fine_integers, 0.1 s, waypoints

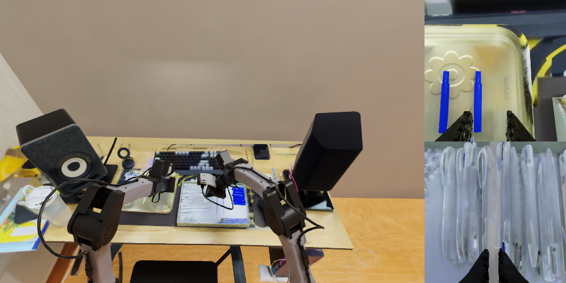R 395 1 54, -3 56 -83, 100 3 -2, 9. L 457 190 37, 56 -8 -82, -8 -100 4, 28. Camera -92 1 886, 70 -2 -71, 1 -100 3
39511,80,5388,-18494,-18982,-5435,899,45669,18982,3730,29367,-956,9096,2833

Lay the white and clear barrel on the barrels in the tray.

39511,80,5388,-18491,-19139,-5402,239,45575,19995,3460,29784,-966,9249,2752
